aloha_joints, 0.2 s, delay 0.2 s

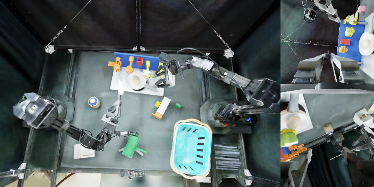R joints -43 -10 35 68 49 -66, 137 -84 210, -21 80 -56, -91 5 42, 61. L joints -31 18 30 89 97 -51, 18 82 224, 89 -44 9, 4 -10 -99, 12. Camera -192 -20 1043, 30 0 -95, 3 -100 1
[-0.541, 0.308, 0.524, 1.552, 1.686, -0.894, 0.20, -0.748, -0.176, 0.607, 1.179, 0.861, -1.152, 0.98]

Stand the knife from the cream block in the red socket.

[-0.373, 0.438, 0.745, 2.051, 1.709, -0.932, 0.00, -0.768, 0.088, 0.357, 1.317, 1.193, -0.924, 1.00]
